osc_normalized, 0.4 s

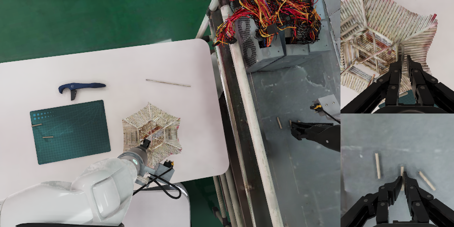R 458 -463 202, 20 6 -98, 26 -96 0, 3. L 372 44 133, 4 -9 -100, -89 46 -7, 9. Camera 452 1 865, 7 -7 -100, -1 -100 7

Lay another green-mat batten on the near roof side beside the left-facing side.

[-0.025, 0.108, 0.321, -0.033, 0.037, 0.326, 0.98, -0.037, 0.149, 0.247, 0.034, 0.081, 0.042, 0.83]
